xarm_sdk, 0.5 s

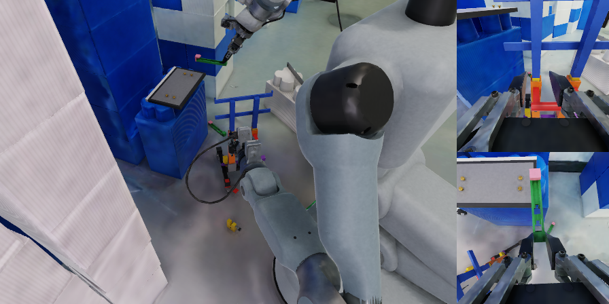R 570 -52 443, 43 27 -86, 53 -85 -1, 18. L 367 77 311, 84 -48 -26, -50 -87 0, 33. Camera -143 566 1000, 50 -44 -75, -66 -75 0
right.set_servo_cartesian([569.5, -51.8, 442.5, -179.4, -30.4, 31.6])
right.set_gripper_position(149)
left.set_servo_cartesian([366.9, 76.8, 311.1, -179.9, -74.9, -30.0])
left.set_gripper_position(280)

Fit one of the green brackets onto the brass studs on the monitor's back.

right.set_servo_cartesian([609.7, -3.0, 446.9, -180.0, -30.5, 29.3])
right.set_gripper_position(0)
left.set_servo_cartesian([366.9, 76.7, 311.3, -179.8, -74.8, -30.1])
left.set_gripper_position(288)
